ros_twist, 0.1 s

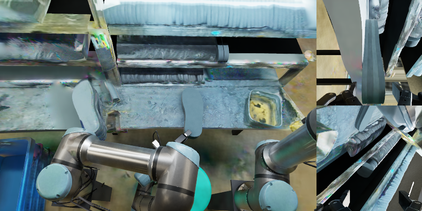R 284 -513 267, 77 64 -2, -43 54 73, 88. L 276 -109 20, 73 -68 -1, 1 -1 100, 68. Camera -49 37 962, 45 1 -89, 7 -100 2

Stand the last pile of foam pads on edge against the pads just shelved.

right_twist: {linear: {x: 0.000, y: 0.000, z: 0.000}, angular: {x: 0.00, y: 0.00, z: 0.00}}
right_gripper: {position: 0.088}
left_twist: {linear: {x: -0.002, y: -0.002, z: 0.003}, angular: {x: 0.00, y: 0.00, z: 0.00}}
left_gripper: {position: 0.026}
